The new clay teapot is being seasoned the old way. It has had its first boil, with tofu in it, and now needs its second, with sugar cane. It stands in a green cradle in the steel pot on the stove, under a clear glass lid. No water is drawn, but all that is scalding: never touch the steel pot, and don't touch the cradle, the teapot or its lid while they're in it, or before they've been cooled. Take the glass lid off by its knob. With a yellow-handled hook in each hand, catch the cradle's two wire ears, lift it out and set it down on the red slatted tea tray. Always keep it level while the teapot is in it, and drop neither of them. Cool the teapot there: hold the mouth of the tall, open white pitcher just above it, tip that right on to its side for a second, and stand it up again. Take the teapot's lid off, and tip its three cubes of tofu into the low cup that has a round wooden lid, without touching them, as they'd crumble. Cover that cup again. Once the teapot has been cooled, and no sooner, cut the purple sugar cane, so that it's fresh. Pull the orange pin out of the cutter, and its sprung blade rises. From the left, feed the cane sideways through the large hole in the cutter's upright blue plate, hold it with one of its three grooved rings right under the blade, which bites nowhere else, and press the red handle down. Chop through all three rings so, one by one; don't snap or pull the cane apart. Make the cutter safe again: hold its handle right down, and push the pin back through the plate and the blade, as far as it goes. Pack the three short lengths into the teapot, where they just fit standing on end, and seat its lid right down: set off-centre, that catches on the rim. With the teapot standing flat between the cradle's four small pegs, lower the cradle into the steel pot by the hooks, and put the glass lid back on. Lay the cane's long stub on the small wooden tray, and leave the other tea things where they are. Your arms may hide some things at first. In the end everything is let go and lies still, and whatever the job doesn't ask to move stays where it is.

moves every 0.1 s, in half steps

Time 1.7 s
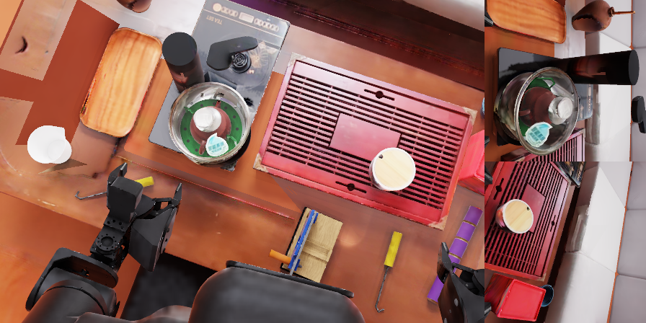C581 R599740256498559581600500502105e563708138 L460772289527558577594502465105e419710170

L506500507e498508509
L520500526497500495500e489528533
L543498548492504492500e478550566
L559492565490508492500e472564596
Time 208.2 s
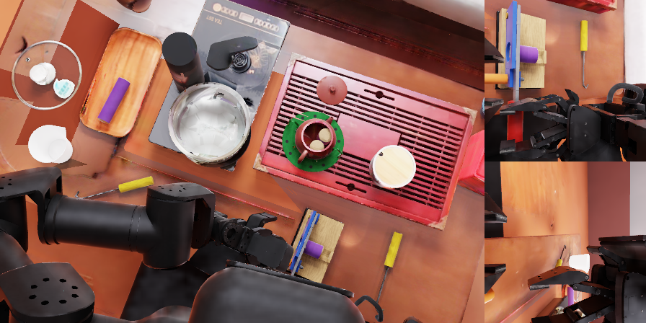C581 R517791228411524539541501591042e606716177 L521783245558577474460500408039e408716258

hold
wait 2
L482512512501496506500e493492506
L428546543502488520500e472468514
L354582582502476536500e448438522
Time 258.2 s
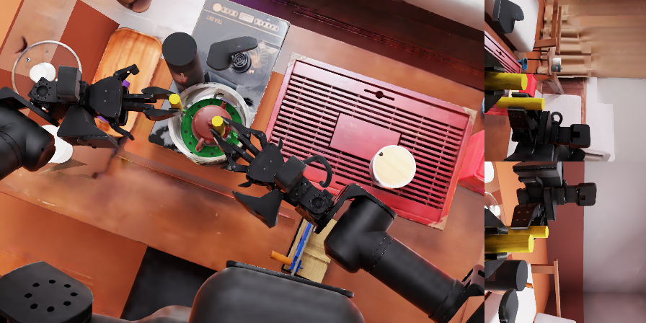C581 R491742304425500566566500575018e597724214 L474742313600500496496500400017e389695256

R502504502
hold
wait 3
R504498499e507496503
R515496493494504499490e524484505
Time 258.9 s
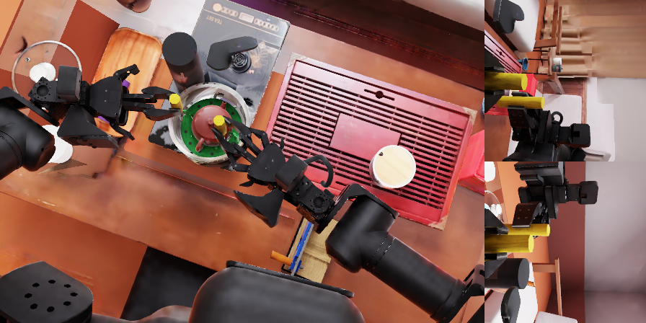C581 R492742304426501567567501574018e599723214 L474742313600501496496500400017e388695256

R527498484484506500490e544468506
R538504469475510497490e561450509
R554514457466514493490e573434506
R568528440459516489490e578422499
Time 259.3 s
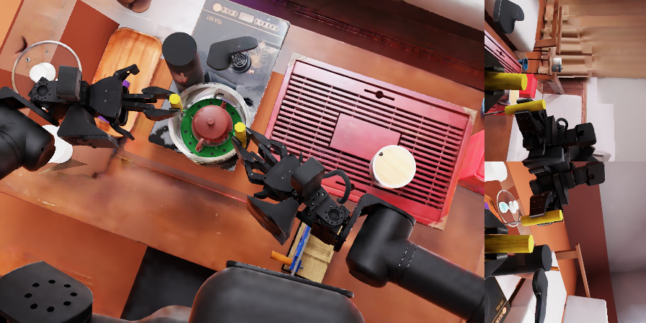C581 R503745299434519573575515564017e610713215 L474742313600501496496500400017e388695256

R586540426451520484490e578414491
R594548409449524481490e571410480
R598544398448524479490e561412472
R593536391450522478490e552418466
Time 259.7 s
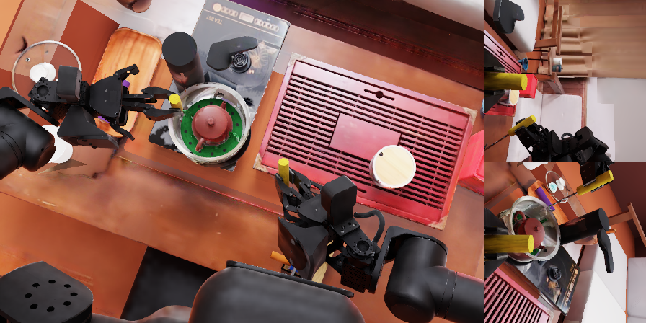C581 R523755280453555569588524541017e624696211 L474742313600501496496500400017e388695256

R580524400458520479490e537432465
R559512417468516485490e526450470
R533504447480510492490e514470480
R512500479493502497490e505488493
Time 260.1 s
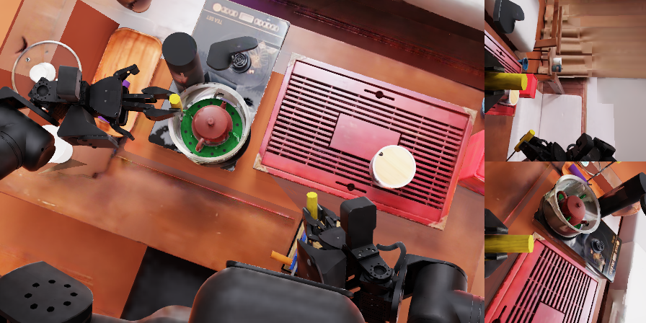C581 R534757266466572561594522527017e629687206 L474742313600501496496500400017e388695256

R501500496
hold
hold
hold
R510518498495502497490e498502502
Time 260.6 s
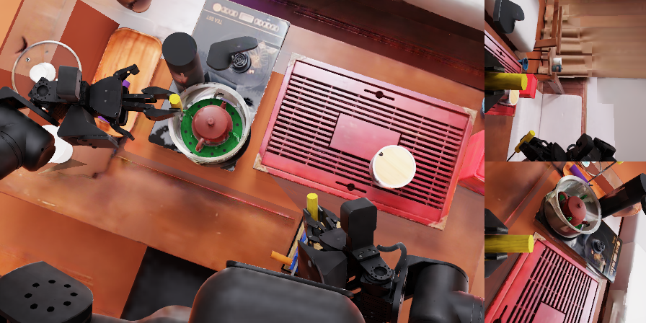C581 R534757266465572561594522527017e629686205 L474742313600501496496500400017e388695256

R538562496482510494490e498504502
R577616487466520487490e497508505
R614654477455528481490e495512505
R639668461449534481490e495514505
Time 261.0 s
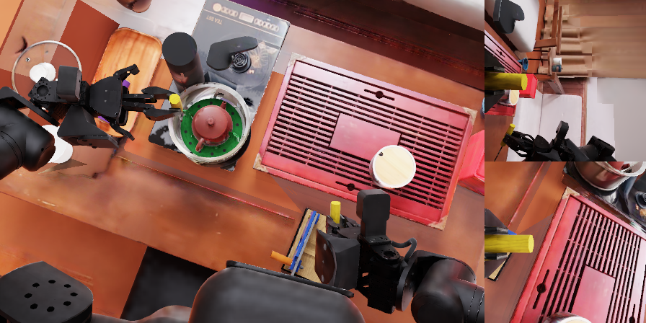C581 R551782262481588543598518506017e628688206 L474742313600501496496500400017e388695256

R653662450449540481490e495514503
R651642442452542480490e493516504
R634614441459538482490e493516504
R608582449469532489490e495512503
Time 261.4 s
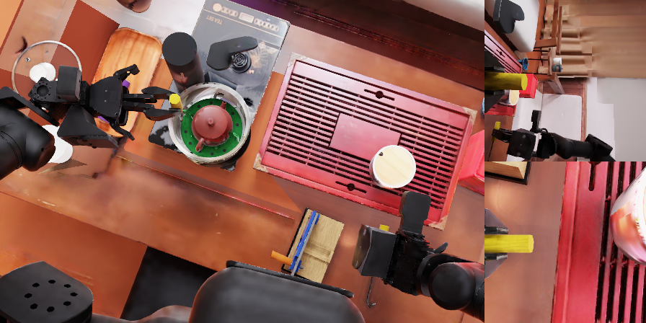C581 R579808251500599515597504474017e627690207 L474742313600501496496500400017e388695256

R567548469482520494490e497506503
R528520488493508495490e498504502
R503506495
hold
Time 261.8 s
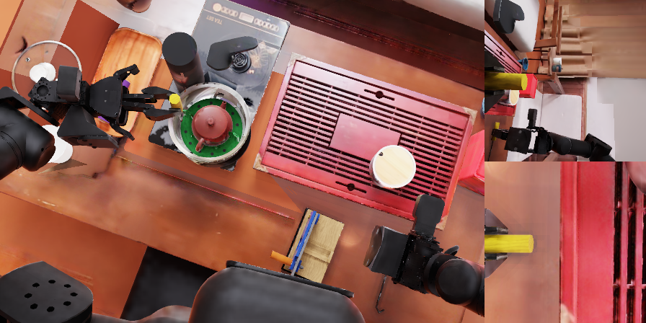C581 R585812248504599510595500468017e627691207 L474742313600501496496500400017e388695256

hold
hold
hold
R500500500500500500529
R500500500500500500529
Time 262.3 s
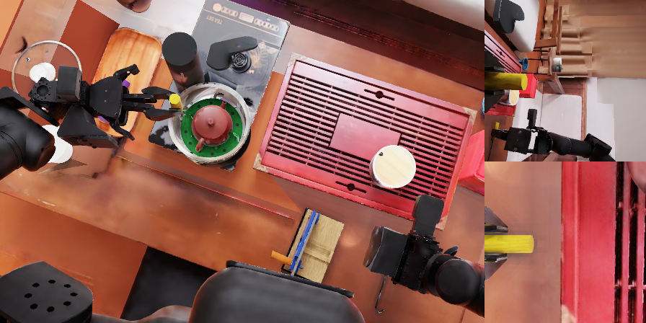C581 R585812248504599510595500468030e627691207 L474742313600501496496500400017e388695256

R500500500500500500523
R500500500500500500507
hold
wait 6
R500480500e506488490
